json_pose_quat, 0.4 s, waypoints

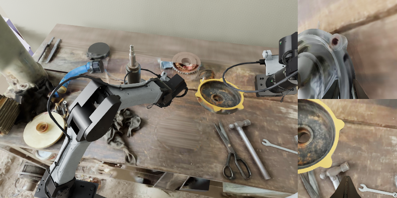R 399 -318 213, 41 -12 -91, 10 -98 18, 0. L 441 84 35, 58 37 -73, -10 -85 -51, 16. Camera -21 8 709, 54 10 -84, 17 -98 0
{"right": {"position": [0.399, -0.318, 0.213], "rotation": [0.076, 0.974, 0.066, 0.204], "gripper": 0.000}, "left": {"position": [0.441, 0.084, 0.035], "rotation": [0.240, -0.920, 0.125, -0.282], "gripper": 0.016}}

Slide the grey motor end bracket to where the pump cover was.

{"right": {"position": [0.400, -0.318, 0.213], "rotation": [0.077, 0.974, 0.066, 0.204]}, "left": {"position": [0.424, 0.038, 0.052], "rotation": [0.192, -0.912, 0.183, -0.313], "gripper": 0.000}}
